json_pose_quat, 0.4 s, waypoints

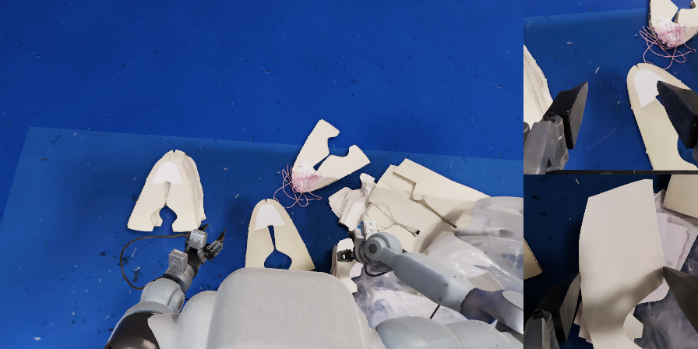R 261 -269 71, 3 11 -99, 13 -99 -11, 70. L 295 177 246, 74 -30 -60, -27 -95 14, 57. Camera 61 27 1447, 33 2 -94, 7 -100 1
{"right": {"position": [0.261, -0.269, 0.071], "rotation": [0.054, -0.996, -0.063, -0.021], "gripper": 0.070}, "left": {"position": [0.295, 0.177, 0.246], "rotation": [0.124, 0.891, -0.092, 0.428], "gripper": 0.057}}

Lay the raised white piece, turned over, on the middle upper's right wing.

{"right": {"position": [0.263, -0.263, 0.116], "rotation": [0.177, -0.980, -0.064, -0.056], "gripper": 0.067}, "left": {"position": [0.286, 0.118, 0.236], "rotation": [0.322, 0.869, -0.143, 0.347], "gripper": 0.056}}
